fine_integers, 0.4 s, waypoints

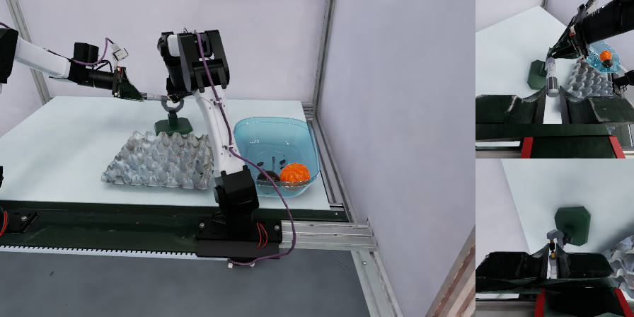R 501 -62 121, 53 -3 -85, -84 -12 -52, 12. L 461 51 141, 28 -92 -27, -85 -37 37, 25. Camera -552 -333 565, 84 5 -55, 5 -100 0
50133,-6180,12066,-20302,18226,-6101,1161,46124,5053,14114,17807,-8410,10086,2461

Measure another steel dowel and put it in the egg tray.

50311,-6322,12253,-20187,18285,-6333,0,46822,4521,14390,18350,1643,2810,0
